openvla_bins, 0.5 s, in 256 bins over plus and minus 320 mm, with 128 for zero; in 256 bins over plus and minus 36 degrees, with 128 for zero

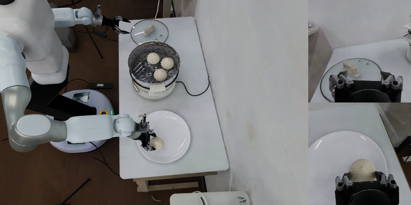R 9 219 1125, 50 42 76, -6 89 -45, 67. L -168 -518 1451, 93 12 36, -1 95 -31, 90. Camera 1184, 0 -45 -89

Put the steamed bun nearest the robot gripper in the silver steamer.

124 92 119 128 121 115 114 128 128 128 128 128 128 255
